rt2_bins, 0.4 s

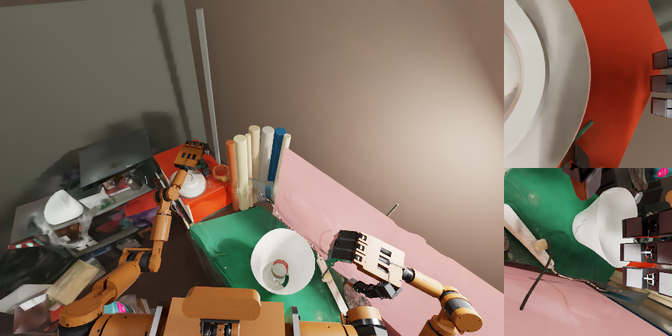R 218 -409 343, 0 11 -99, -96 -28 -3, 61, tips -131 -49 135, -163 -118 131, -140 -147 129, -116 -172 116. L 796 232 217, -8 -9 -99, 78 61 -12, 115, tips -132 42 141, -208 171 111, -183 202 109, -154 225 98. Camera -52 -51 1210, 66 0 -75, 3 -100 3

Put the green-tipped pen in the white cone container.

0 128 128 128 128 128 128 120 128 128 128 128 128 128 128 128 128 128 128 128 120 124 126 125 128 129 14 127 129 128 128 128 128 128 128 128 128 128 128
